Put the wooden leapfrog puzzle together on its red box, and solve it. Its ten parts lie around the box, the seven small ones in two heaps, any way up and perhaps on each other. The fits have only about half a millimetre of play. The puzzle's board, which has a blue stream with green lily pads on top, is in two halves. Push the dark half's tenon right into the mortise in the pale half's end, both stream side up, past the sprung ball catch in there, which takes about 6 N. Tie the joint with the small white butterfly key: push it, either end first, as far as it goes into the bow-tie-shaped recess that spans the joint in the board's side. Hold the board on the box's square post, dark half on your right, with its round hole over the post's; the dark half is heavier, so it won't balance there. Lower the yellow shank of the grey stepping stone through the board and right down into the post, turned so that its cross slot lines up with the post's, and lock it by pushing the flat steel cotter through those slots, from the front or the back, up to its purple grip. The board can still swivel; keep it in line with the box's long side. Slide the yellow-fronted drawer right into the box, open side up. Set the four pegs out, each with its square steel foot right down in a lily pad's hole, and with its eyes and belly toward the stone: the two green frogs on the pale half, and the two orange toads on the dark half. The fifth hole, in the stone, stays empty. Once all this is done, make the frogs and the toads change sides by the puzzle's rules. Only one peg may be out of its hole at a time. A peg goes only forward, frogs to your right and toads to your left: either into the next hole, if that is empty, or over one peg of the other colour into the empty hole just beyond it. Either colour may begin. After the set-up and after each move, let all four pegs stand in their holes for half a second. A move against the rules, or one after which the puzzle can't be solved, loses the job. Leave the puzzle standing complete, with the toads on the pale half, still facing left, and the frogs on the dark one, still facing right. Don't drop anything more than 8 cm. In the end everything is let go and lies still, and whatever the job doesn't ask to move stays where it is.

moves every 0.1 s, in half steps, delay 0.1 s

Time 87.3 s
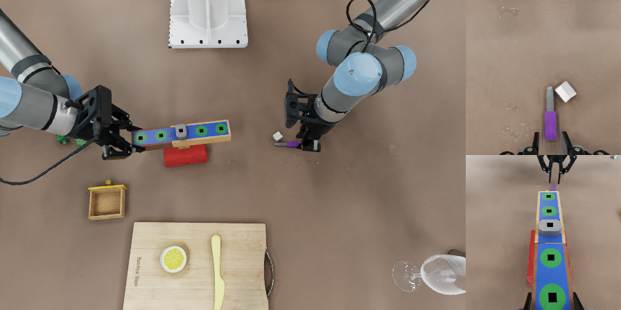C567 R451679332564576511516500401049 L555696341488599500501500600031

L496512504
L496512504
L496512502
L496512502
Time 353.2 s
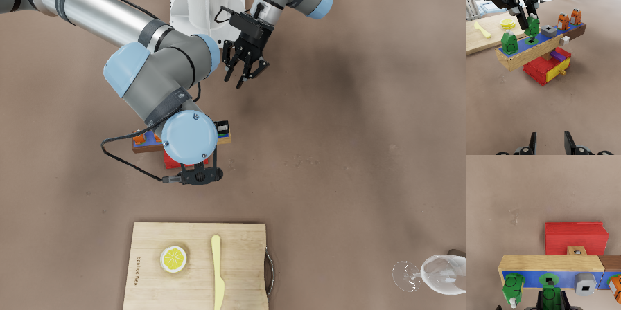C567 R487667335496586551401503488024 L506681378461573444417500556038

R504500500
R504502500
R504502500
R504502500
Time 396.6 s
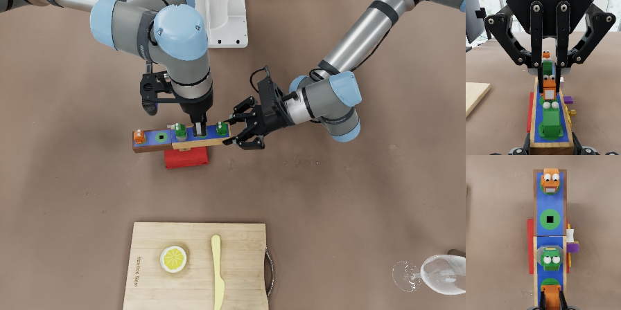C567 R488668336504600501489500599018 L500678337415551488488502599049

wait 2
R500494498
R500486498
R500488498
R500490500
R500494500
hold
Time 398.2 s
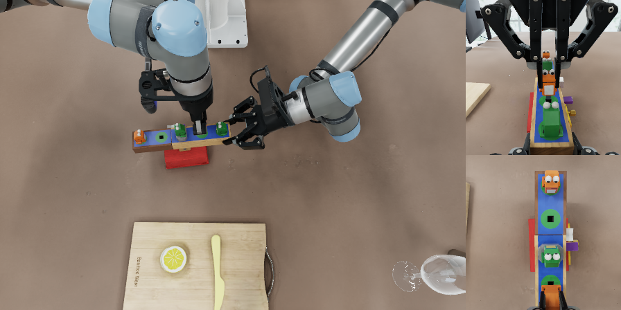C567 R488666336505600500488500599018 L500678337415551488488502599049

R496506500
R496508502
R498508502
R498508502
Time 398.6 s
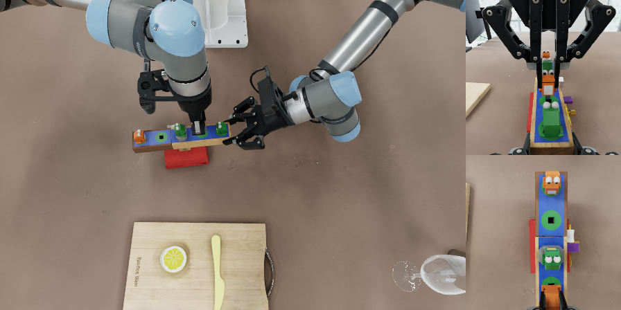C567 R488667336506600500488501599018 L500678337415551488488502599049

R498510502
R498510502
R498512502
R498512502
R498512502
R498512502
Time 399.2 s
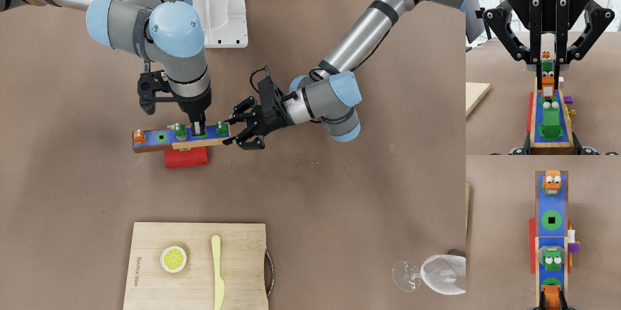C567 R488667336506600500488501599018 L500678337415551488488502599049

R498514502
R498514502
R498514502
R498514502
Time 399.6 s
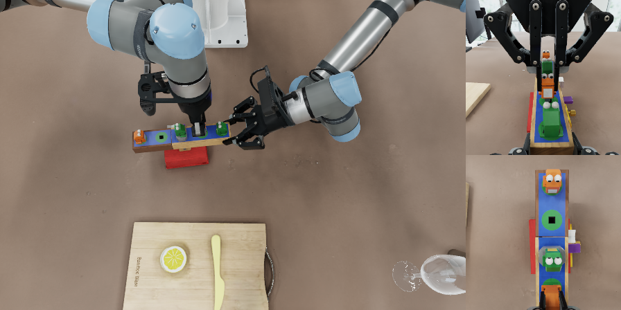C567 R488668336506600500488501599018 L500678337415551488488502599049

R498514502
R500500500
hold
R500498500
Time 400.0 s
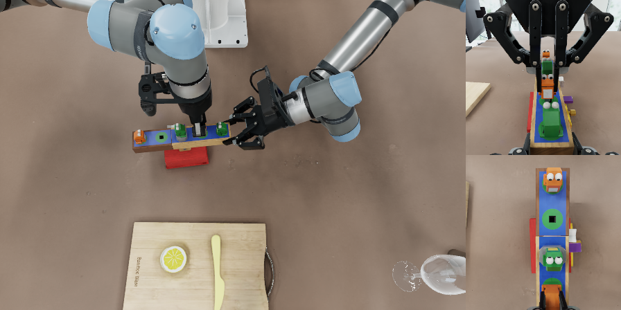C567 R488668335506600500488501599018 L500678337415551488488502599049

hold
hold
hold
hold
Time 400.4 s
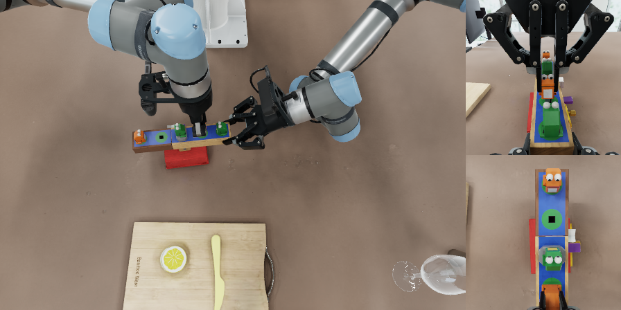C567 R488668336506600500488501599018 L500678337415551488488502599049

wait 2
R498494500
R498486502
R498486502
R500488502
R500492500
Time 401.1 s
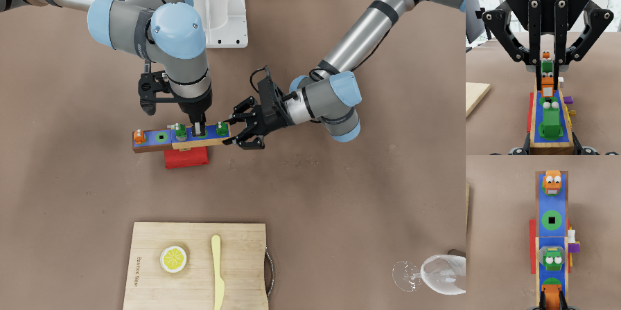C567 R488667335505600500489500599018 L500678337415551488488502599049

R502494500
hold
hold
hold
hold
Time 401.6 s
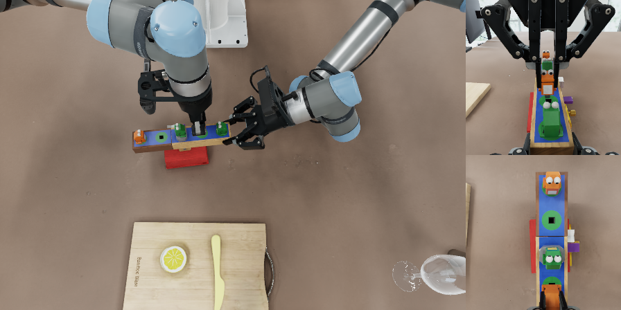C567 R488666335505600500489501599018 L500678337415551488488502599049

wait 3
R498504502498500496490
R498504502
R498506504498500494490
R496510506500502494490
R496508506
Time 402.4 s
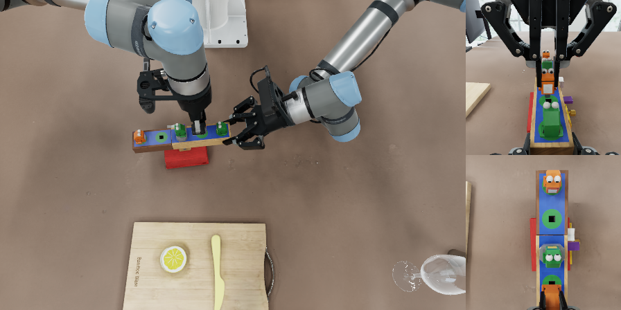C567 R488666335507600499488502599018 L500678337415551488488502599049

R496508506
R498506504
R498506504
R498508502
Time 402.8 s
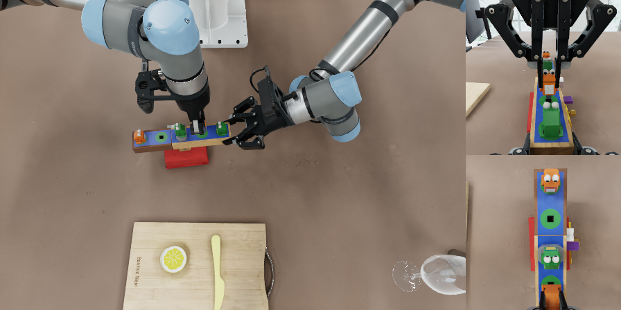C567 R488666336509600499489502599018 L500678337415551488488502599049

R498508502
R498508502
R498510502
R498510502
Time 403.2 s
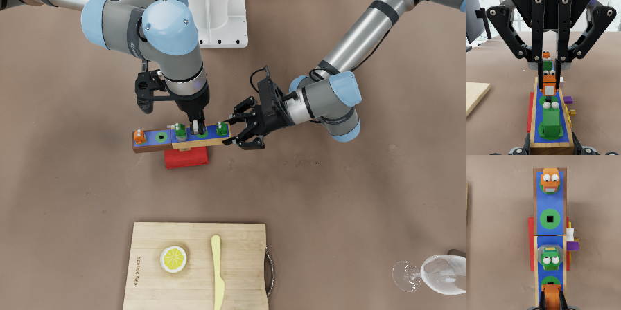C567 R488667336509600500489501599018 L500678337415551488488502599049

R500510500
R500508500
R500508500
R500508500
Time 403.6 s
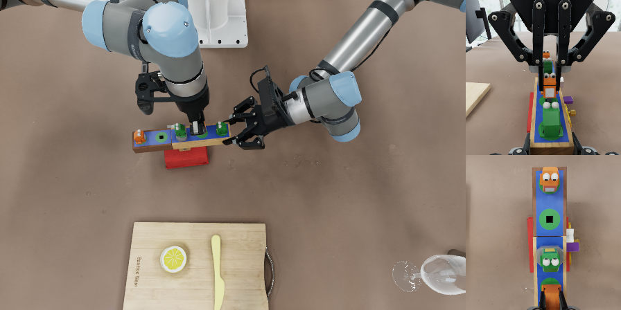C567 R488668336509600500489501599018 L500678337415551488488502599049

R500508500
R500508500
R500508500
R500510500
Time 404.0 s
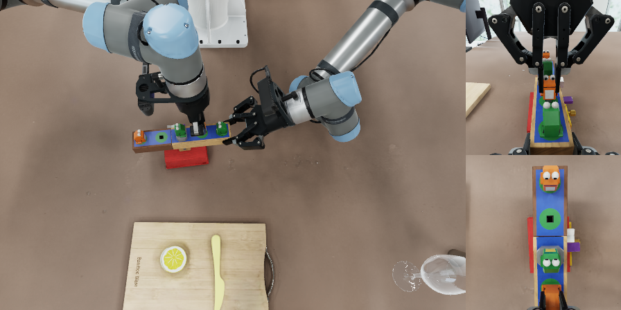C567 R488669336509600500489501599018 L500678337415551488488502599049

R500510500
R500510502
R500510502
R500510502
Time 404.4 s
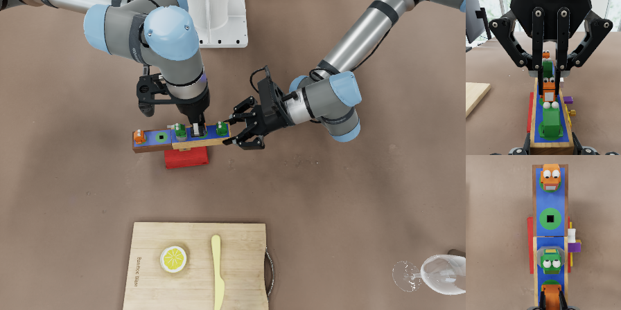C567 R488670336509600500489501599018 L500678337415551488488502599049

R500510502
R500508502
R500508502
R500506502
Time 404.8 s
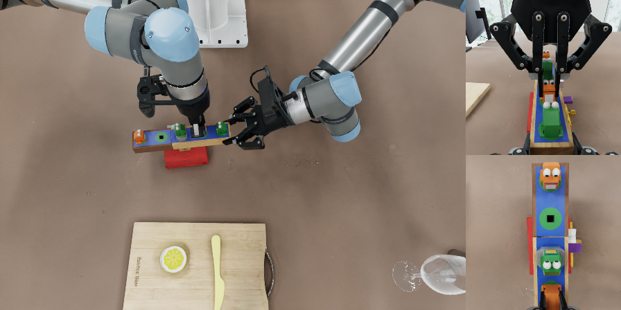C567 R488671336509600499489502599018 L500678337415551488488502599049

R498504500
hold
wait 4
R500500502500500500540
R500498502500500500540
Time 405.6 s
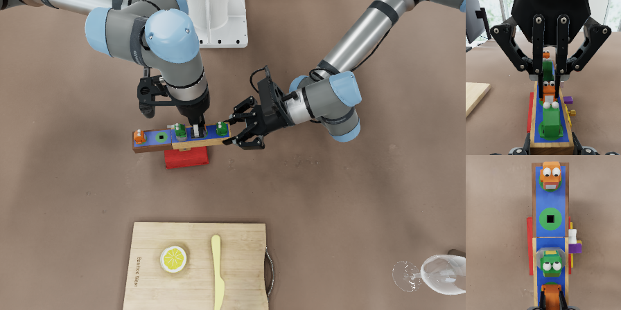C567 R488671336509600500489501599018 L500678337415551488488502599049

R500498502500500500540
R500498502500500500540
R500496500500500500540
R502496500500500498535
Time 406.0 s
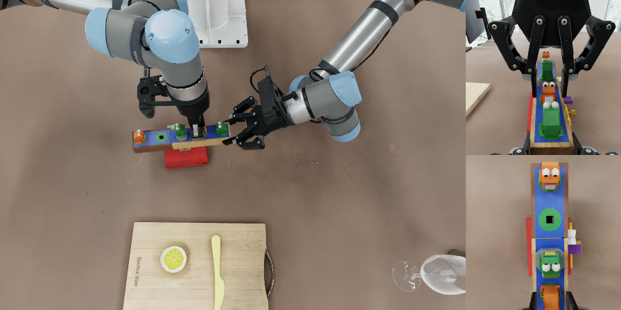C567 R488671336509600500489501599046 L500678337415551488488502599049

R502496498500500498520
R502496498498500498517
R500498498498500500514
R500498498498500500505
